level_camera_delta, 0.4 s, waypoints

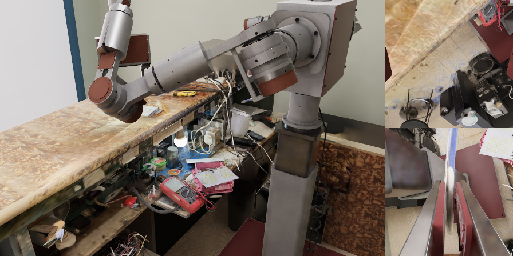R 291 447 1315, -7 85 -53, -66 35 66, 6. L -198 326 1006, 4 100 -4, 97 -3 26, 84. Camera 824, 0 42 91, 100 0 0

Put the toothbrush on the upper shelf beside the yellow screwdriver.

R364491484502537502494 L500500500
